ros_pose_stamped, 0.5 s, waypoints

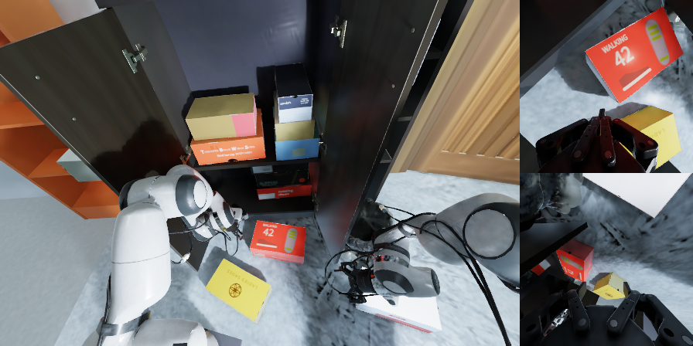R 354 -139 236, 7 65 -75, -91 -27 -32, 79. L 497 350 156, -6 -25 -97, -53 -81 24, 0. Camera 48 2 1218, 64 25 -73, 24 -96 -12
right_pose: {position: {x: 0.3540, y: -0.1391, z: 0.2363}, orientation: {x: -0.780, y: 0.517, z: 0.161, w: 0.312}}
right_gripper: {position: 0.0791}
left_pose: {position: {x: 0.4974, y: 0.3500, z: 0.1555}, orientation: {x: 0.951, y: -0.279, z: 0.009, w: 0.130}}
left_gripper: {position: 0.0003}

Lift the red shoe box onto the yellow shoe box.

right_pose: {position: {x: 0.3838, y: -0.0918, z: 0.1884}, orientation: {x: -0.695, y: 0.586, z: 0.104, w: 0.404}}
right_gripper: {position: 0.0744}
left_pose: {position: {x: 0.4978, y: 0.3493, z: 0.0791}, orientation: {x: 0.950, y: -0.277, z: 0.023, w: 0.139}}
left_gripper: {position: 0.0000}
